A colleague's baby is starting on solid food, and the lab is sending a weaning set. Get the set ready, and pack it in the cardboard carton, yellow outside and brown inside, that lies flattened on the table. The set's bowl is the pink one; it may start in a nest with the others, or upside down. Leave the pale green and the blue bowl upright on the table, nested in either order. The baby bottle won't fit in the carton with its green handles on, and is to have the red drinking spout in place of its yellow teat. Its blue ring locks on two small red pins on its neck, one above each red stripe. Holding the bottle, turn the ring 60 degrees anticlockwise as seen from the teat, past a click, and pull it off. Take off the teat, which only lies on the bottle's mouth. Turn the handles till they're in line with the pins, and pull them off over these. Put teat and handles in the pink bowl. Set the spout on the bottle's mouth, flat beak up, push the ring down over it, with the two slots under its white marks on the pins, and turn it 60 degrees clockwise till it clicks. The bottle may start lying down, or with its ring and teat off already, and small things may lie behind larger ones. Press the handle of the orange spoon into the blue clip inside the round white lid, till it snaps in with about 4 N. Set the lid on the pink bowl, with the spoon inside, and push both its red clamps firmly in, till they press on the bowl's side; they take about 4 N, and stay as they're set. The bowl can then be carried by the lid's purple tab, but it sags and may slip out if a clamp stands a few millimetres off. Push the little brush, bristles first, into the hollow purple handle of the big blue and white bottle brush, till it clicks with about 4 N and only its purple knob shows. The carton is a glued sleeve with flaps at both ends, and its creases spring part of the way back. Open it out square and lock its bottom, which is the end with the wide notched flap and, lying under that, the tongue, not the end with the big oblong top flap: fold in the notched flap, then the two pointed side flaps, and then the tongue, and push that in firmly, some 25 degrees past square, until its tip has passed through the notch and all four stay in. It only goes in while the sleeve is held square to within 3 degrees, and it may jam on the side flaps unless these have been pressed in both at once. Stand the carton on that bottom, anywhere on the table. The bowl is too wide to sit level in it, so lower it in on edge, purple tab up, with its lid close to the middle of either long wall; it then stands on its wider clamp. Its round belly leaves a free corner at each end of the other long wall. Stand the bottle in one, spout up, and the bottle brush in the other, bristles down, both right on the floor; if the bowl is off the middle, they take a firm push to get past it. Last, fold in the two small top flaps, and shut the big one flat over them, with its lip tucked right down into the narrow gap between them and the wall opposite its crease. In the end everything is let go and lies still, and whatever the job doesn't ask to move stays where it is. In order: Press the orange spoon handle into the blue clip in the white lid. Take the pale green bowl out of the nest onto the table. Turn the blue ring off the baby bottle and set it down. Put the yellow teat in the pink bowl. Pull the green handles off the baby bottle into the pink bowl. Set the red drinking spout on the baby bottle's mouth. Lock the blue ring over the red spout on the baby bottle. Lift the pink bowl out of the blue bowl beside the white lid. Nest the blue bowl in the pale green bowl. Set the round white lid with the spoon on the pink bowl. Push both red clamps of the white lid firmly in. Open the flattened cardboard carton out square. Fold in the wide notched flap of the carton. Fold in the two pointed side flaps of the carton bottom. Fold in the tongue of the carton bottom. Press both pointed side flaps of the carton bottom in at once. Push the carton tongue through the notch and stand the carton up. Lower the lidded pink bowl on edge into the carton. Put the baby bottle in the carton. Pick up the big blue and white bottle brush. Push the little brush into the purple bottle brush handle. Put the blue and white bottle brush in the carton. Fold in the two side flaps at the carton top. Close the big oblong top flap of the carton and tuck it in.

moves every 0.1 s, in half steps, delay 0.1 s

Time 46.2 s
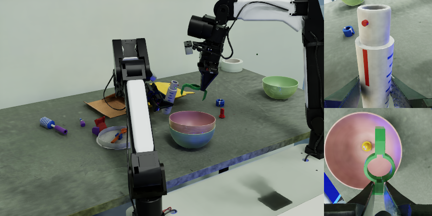C523 R531607535483598496502504600009 L507628571584541536530521407033

R486586474494522481490
R490584490498512492490
R490576502500506502490
R486574503
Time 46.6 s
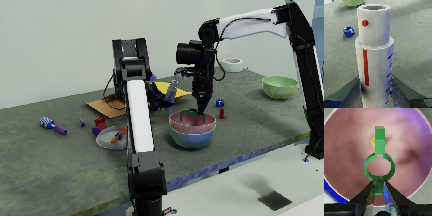C523 R531624529496600492515508599009 L507628571584541536530521407033

R486546503
R487518505
R489502506503500503514
R493502506502500502514
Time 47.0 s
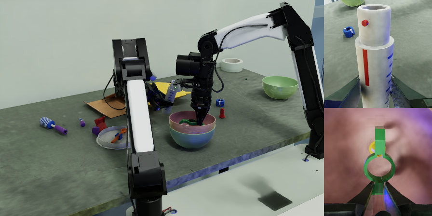C523 R530631529495600492516508598010 L507628571584541536530521407033

R495504505502500502511
R497504505
R497504505
R497502505
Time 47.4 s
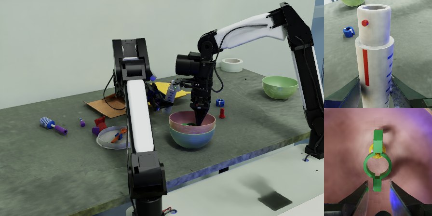C523 R529631529494600493516508598022 L507628571584541536530521407033

hold
hold
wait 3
R500466500
R502432500
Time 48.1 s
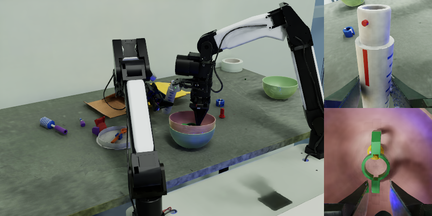C523 R529630530494600493516508598022 L507628571584541536530521407033

R523424522502522502509
R544436543502546502509
R558472569505568503505
R562504578507580503500
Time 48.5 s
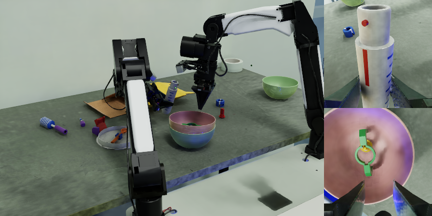C523 R532618536490599496533507594030 L507628571584541536530521407033

R559526591511584504500
R552532599514586507500
R542536599511586506500
R533536595511586504500
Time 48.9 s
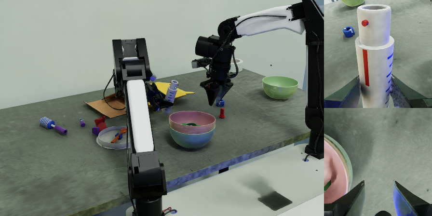C523 R544623553490599508576502565030 L507628571584541536530521407033

R526532582509586502500
R524528573506586499500
R520520563504586499500
R519516559504588501500
